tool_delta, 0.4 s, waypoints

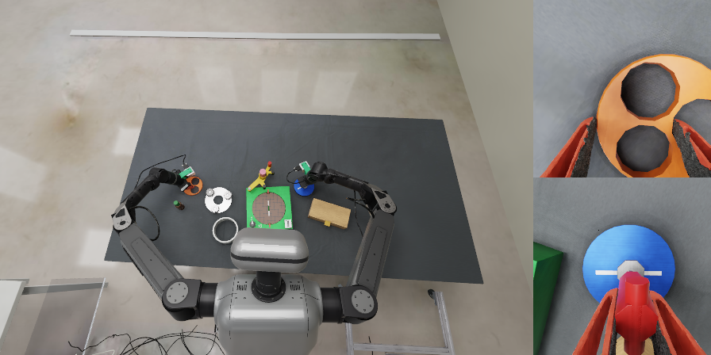R 196 1149 422, -6 98 18, 92 -2 38, 22. L -420 1211 448, 27 94 20, 59 1 -80, 59. Camera 1225, 0 93 37, 100 0 0

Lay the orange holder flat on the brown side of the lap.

R500500500500500500479 L506501491499501501460
